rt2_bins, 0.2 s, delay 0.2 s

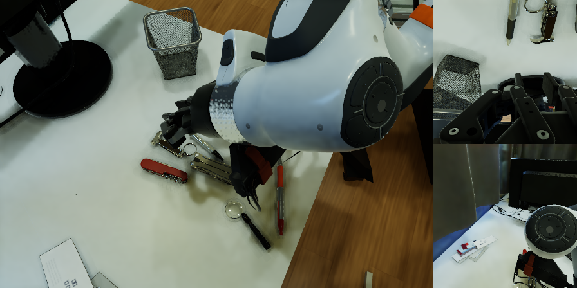R 527 -487 92, -38 -58 -72, 82 -57 2, 30. Camera 811 -398 544, -46 -4 -89, -8 100 0

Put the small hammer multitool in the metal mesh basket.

0 132 127 126 127 128 131 168
